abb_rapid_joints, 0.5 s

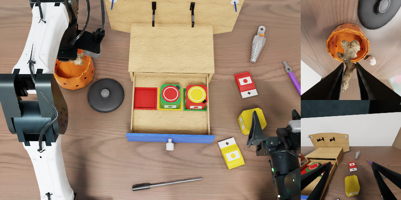R joints -2 1 1 -5 -6 1, 242 -245 193, 100 5 -7, 5 -100 -3, 91. L joints -2 129 116 -76 -16 87, 442 292 128, 2 26 -96, -100 -4 -3, 29. Camera 11 34 915, 35 2 -94, 1 -100 -2
T_ROB_R: MoveAbsJ [-2.4,0.8,1.1,-4.6,-6.3,1.0], vmax, fine, tool0;
T_ROB_R: g_MoveTo 91.0;
T_ROB_L: MoveAbsJ [-1.8,128.9,115.8,-76.0,-15.7,87.3], vmax, fine, tool0;
T_ROB_L: g_MoveTo 29.0;

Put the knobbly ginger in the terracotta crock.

T_ROB_L: MoveAbsJ [-1.6,129.8,109.0,-70.1,-15.5,85.8], vmax, fine, tool0;
T_ROB_L: g_MoveTo 23.0;
